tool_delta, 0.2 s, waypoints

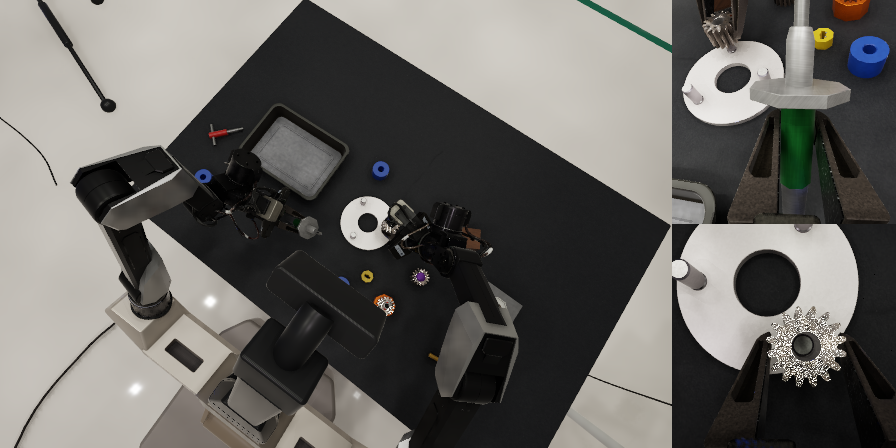R 135 811 177, -46 76 47, 71 0 70, 43. L -72 750 165, 86 36 -35, -43 16 -89, 18. Camera 855, 0 98 22, 100 0 0

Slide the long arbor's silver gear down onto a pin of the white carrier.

R494500506500500500457 L500500500500500500482
